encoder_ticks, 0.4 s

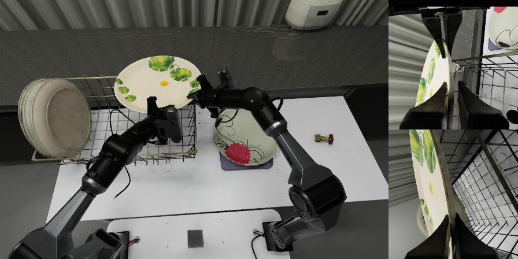R joints 23 97 -96 43 48 50, 411 -8 327, 47 73 -50, -42 -32 -85, 3. L joints -34 78 -73 3 25 62, 359 58 332, 77 -48 -42, -54 -13 -84, 13. Camera 4 5 865, 47 -3 -88, -6 -100 0
2308,3156,958,2534,2589,2616,3,1662,2932,1222,2087,2328,2757,13

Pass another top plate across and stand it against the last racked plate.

2308,3157,954,2532,2590,2619,0,1662,2929,1209,2084,2333,2758,0
